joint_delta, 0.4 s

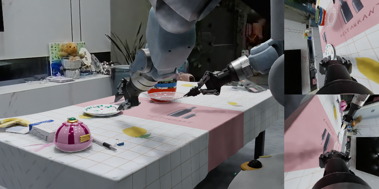R joints -56 34 -28 111 -48 -23 2, 415 -105 52, 77 44 -46, 40 24 89, 2. L joints 32 -37 38 -101 32 24 7, 525 141 48, 77 -33 -55, -51 22 -83, 29. Camera -150 925 281, 58 -79 -19, -81 -59 0

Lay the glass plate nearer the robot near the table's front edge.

R417512504507453482525498 L500500500500500500500501
